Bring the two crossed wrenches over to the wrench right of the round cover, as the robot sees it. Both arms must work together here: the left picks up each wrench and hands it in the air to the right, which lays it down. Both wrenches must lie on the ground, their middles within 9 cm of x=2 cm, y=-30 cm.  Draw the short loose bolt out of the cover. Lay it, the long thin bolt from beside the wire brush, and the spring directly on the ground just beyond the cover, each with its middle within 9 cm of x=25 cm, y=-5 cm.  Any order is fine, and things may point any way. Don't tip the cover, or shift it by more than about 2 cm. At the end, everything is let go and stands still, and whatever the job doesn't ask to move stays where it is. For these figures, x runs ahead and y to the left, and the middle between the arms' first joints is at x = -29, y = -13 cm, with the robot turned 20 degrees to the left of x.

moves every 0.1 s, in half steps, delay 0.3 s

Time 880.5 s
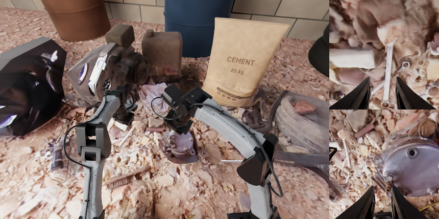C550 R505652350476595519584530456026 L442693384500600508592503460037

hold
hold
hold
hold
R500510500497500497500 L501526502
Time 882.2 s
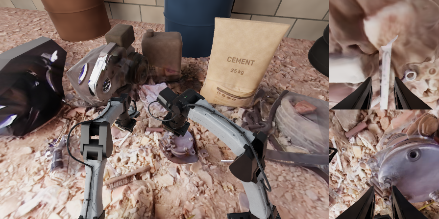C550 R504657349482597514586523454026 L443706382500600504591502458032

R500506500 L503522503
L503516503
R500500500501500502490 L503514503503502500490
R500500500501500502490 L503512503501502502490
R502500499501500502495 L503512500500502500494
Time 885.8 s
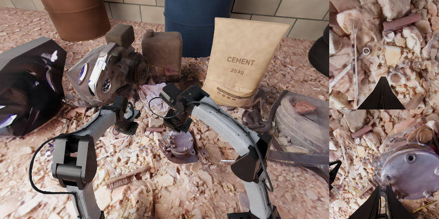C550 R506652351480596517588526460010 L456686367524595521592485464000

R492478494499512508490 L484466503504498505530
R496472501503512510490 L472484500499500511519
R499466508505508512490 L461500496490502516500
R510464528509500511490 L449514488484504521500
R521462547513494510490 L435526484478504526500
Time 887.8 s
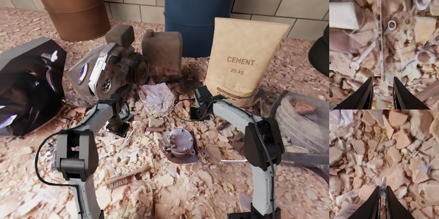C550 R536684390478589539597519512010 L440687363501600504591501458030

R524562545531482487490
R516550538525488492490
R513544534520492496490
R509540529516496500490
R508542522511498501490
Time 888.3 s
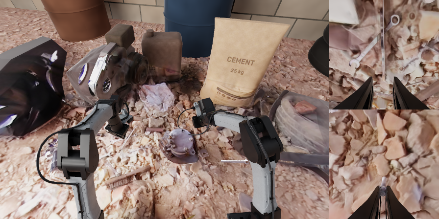C550 R542700395478584550595506531010 L439689362500600501591501459030

R508530519508500501490
R508520516507502502490
R507510515
R509508514
R509510511
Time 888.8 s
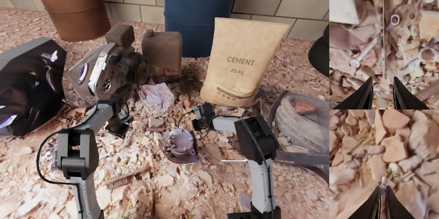C550 R543707397478581554594502535010 L439689362500600501591501459030

R509512508
R508512506
R505512503
R501506502
hold
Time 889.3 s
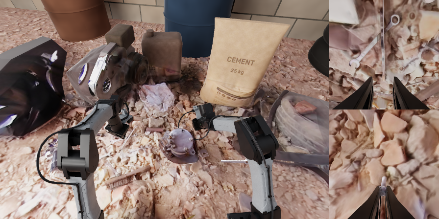C550 R543707398478579557594502535010 L439689362500600501591501459030

hold
hold
hold
L501528504499500498495
L502552506499500498495
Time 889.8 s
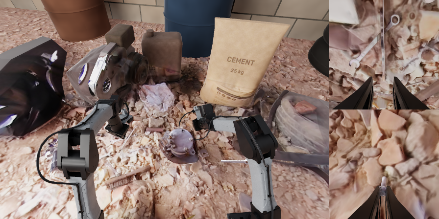C550 R544708399478579557594502534010 L439689362500600501591501459030

L502560506
L502566499494498499500
L501558502
L501552502
L502546499
L500540497
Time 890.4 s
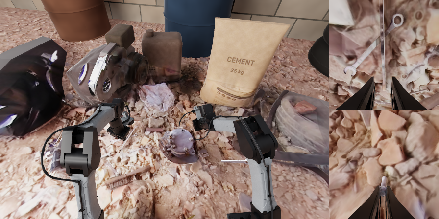C550 R544708399478579557594502534010 L439696363500600500591500459025

L502532499
L500530497
L502530496
L501532492
L501534492
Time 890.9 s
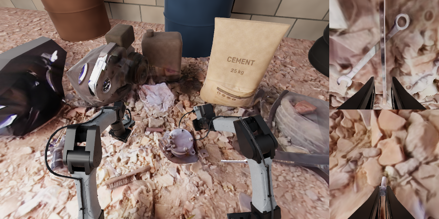C550 R544708399478579557594502534010 L439702363500600500591500459025

L501530492
L502522493
L502516493
L501514492497498500486
L501514492496498498486
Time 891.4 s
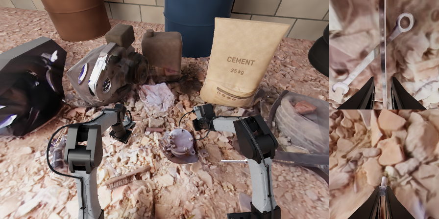C550 R544708399478579557594502534010 L439706363500600500591500459025

L499514490496498498493
L501512492
L499508493
hold
L500500500500500500489
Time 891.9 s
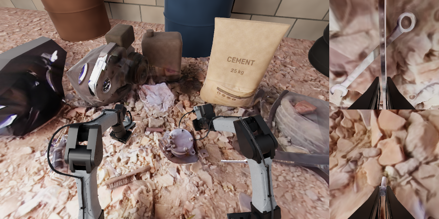C550 R544708399478579557594502534010 L439707363500600500591500459012

L500500500500500500489
hold
hold
hold
hold
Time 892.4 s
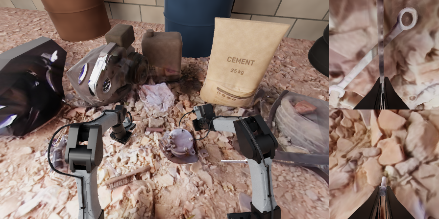C550 R544708398478580556594502534010 L439708362500600499591500459005

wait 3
R500498500500500500520 L500478500
R500498500500500500520 L501456502
R500498500500500500516 L512424498505498496496
L522394498512496493496
R500478503 L546370490526494481496
R500456503 L568352482540490469496
R507414505501498507512 L593350462548492457496
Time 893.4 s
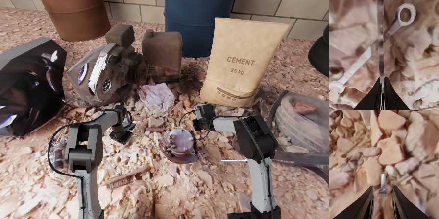C550 R544708398478580556594502534029 L439706361500600497592499460005

R512368511506496516512 L611356455554492450496
R523336515510494528506 L620366450557496440496
R531330516515490537500 L624368449557498434496
R524352501514486538500 L630372449558502429496
R511376485510482536500 L636372454558506423496
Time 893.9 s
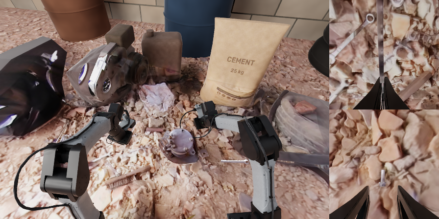C550 R546701397476581554594506534041 L450685350517597516593490465005

R478378461511478541500 L642370455554514418496
R455368443513474544500 L643366456550520416496
R435360422514470548500 L641358450546526418496
R424356412515470550500 L637352443542532416496
R416364403514468548500 L627346430537536417496
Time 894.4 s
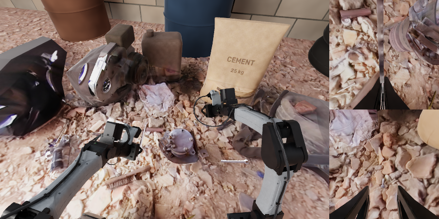C550 R552675398457568559589524538041 L472670333552577538584465458005

R409374394513468547500 L619340421533540418496
R405384384510464546500 L606338409528544422496
R409390375510464546500 L593336399527546423496
R418394371509462545500 L570348403525544433496
R423398364507462543500 L551358405522540440496
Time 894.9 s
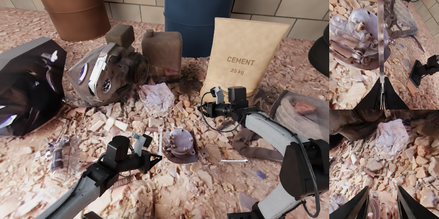C550 R539651381431549554573544553041 L495655318584543532554440441005

R432404356506460542500 L531376425522532448496
R440412350505458540500 L520392436521526456496
R451422345502456537500 L509412458520518468496
R459428342503454534500 L503424472521512475496
R470436340501454533500 L499434480522508479496
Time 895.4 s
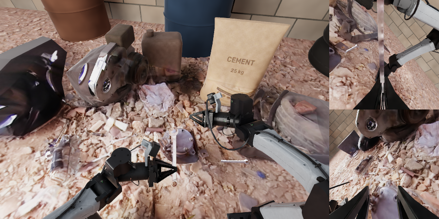C550 R525634355412528538547558566041 L508641302598515512519429432005

R480444339502452530500 L499438483522506479496
R489456356501456526500 L497440484521504482496
R495466372500460521500 L497442484521504482497
R499476402500468516500 L498450486518504485496
R503482422500474513500 L499464493514504488496
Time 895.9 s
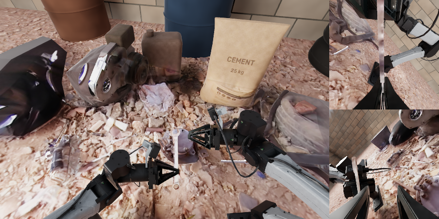C550 R519624325401509513515566574041 L509637300599510508512429431005

R503486453502482509500 L502478499508502494496
R500492472504488505500 L501488502
R499494483505494503500 L500494503
R498496488505496503500 L500496503
R498496488505496503500 L501498504
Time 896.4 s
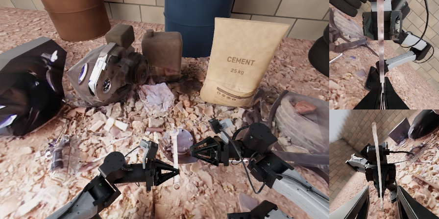C550 R519620310400501496498568573041 L508631297600502506506433426005

R499496490505496503500 L500498503
R499496490504496502500 L500498503
R499496493 L500498503
R499498496
hold
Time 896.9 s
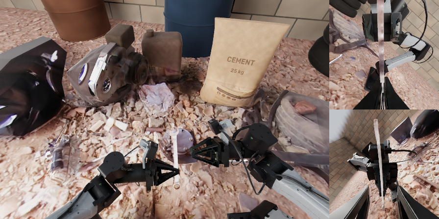C550 R519620309400500495496567574041 L508631297600501506505434425005

L501504502
L501504502
L501504502
L501504502
L501504502
L501504502
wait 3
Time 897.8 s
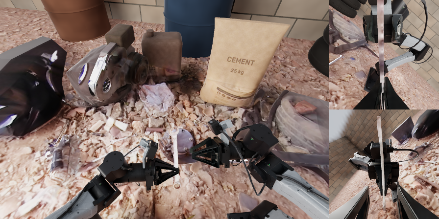C550 R519619308400500494495566575041 L509630298600501506505434425005

hold
R484500503500500500487
R469500503500500500487
R456498503500502500492
R452492511
R467484514504508505500
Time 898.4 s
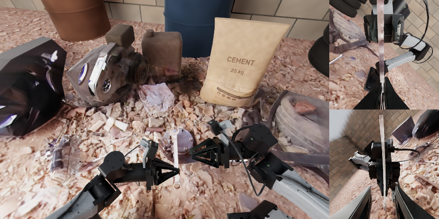C550 R518620307400500492494566574032 L509630298600502506505434425005

R470476517507510505500
R472474516507508505500
R468474511505506506500
R477476514505506506500
R482476513505508506500
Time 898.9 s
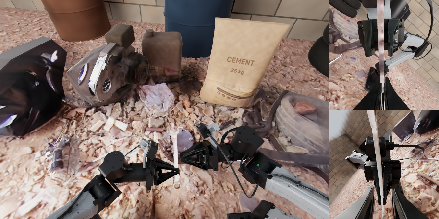C550 R510623306400502490494568573027 L509630298600502506505434425005

R483474511505508506500
R481476508504506505500
R479476509504504505500
R478476511504506505500
R482476510504506505500
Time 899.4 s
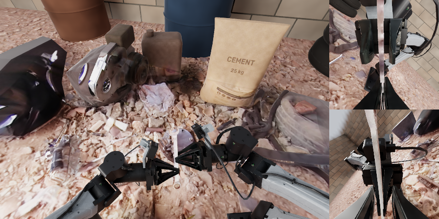C550 R506623305400502491495568573027 L509630298600502506505434425005

R488476510504506505486
R495476512505506506486
R495476512505504506493
R496478511504504505500
R496478511504504505500
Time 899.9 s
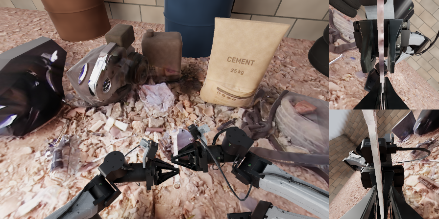C550 R503623305400502492495568573017 L509630298600502506505434425005

R496480508
R498488507503502503486
R500496503501500502486
R500498500500500500495
R500500500500500500495
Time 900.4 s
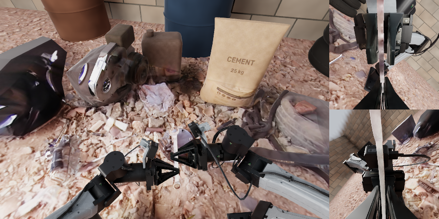C550 R503620306400500493495566575010 L509630298600502506505434425005

R500500500500500500495
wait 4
L500502500500500500536
L500502500500500500536
L500502500500500500524
R502496499 L498502501
R502496499
R502496499
